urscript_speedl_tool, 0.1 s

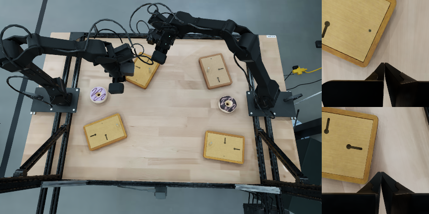R -16 822 543, -34 94 10, 30 1 95, 0. L -179 824 391, 20 98 -1, -3 -1 -100, 0. Camera 884, -1 95 30, 100 1 0

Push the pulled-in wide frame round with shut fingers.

speedl(in_tool([-0.003, 0.009, 0.041, -0.03, 0.01, 0.01]), a=5) # right
rq_move(255) # right
speedl(in_tool([-0.001, 0.006, 0.044, -0.01, -0.06, 0.01]), a=5) # left
rq_move(255) # left
